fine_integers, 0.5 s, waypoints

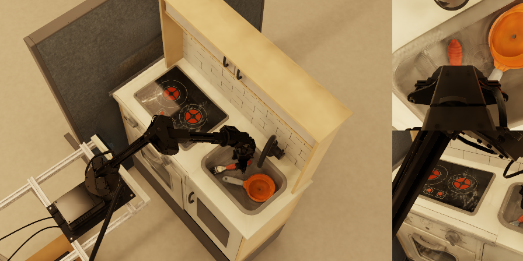R 378 -176 -27, -1 0 -100, -44 -90 0, 31. Camera -107 -574 1390, 28 36 -89, 79 -62 0
37791,-17556,-2667,-30593,7107,205,3104

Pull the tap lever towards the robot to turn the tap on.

37119,-17655,-1825,-30637,7130,-153,3960
